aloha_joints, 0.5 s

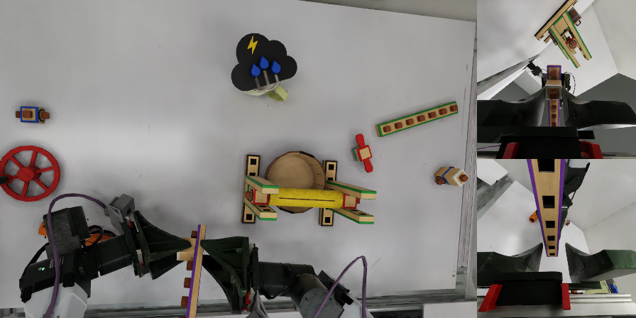R joints 57 111 52 56 -29 -44, 239 167 143, 7 100 -6, 75 -2 66, 51. L joints 18 99 46 -50 73 -34, 250 213 123, 25 -92 -31, 77 -1 64, 31. Camera 449 208 702, -5 -17 -98, 4 -99 16
[0.310, 1.730, 0.809, -0.873, 1.272, -0.593, 0.36, 0.987, 1.946, 0.909, 0.980, -0.512, -0.761, 0.59]

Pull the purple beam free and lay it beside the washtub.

[0.310, 1.730, 0.809, -0.873, 1.272, -0.593, 0.23, 0.995, 1.972, 0.946, 0.934, -0.504, -0.759, 0.59]
